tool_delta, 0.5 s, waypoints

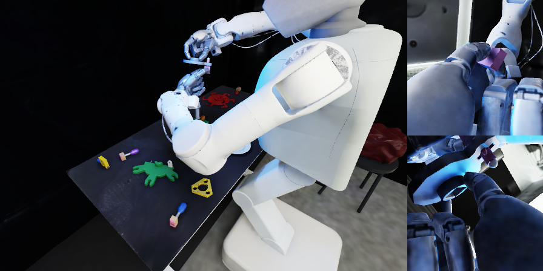R -34 226 809, -14 59 -79, 99 13 -8, 32, tips -48 -74 201, -47 -118 202, -26 -75 100, -5 -78 93, 13 -85 83. L 16 268 792, 85 -51 16, 4 35 94, 13, tips -40 84 193, -40 105 193, -25 77 99, -4 79 94, 15 84 84. Camera 622, 0 62 79, 100 0 0

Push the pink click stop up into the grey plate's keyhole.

R500500500500500500468i500500500m500500500l500500500 L500500500500500500508t499497501i499502501
